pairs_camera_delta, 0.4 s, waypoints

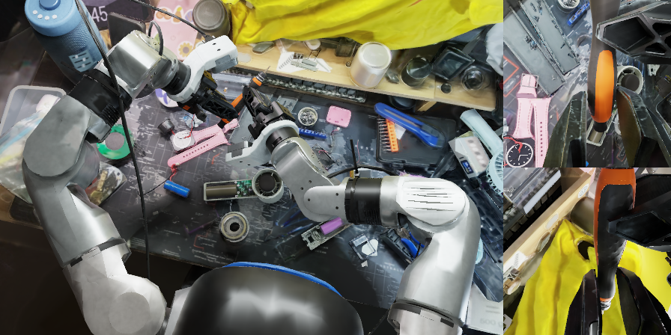R -1 -123 614, -41 -74 54, -60 -23 -77, 13. L -37 -94 627, 64 31 70, 40 65 -65, 19. Camera 737, 0 -26 -96

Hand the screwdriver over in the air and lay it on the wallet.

R: position x=+1 y=+0 z=+0 rotation rx=-0.1 ry=+0.0 rz=+0.1 grip=+25 | L: position x=+0 y=-1 z=+0 grip=-19
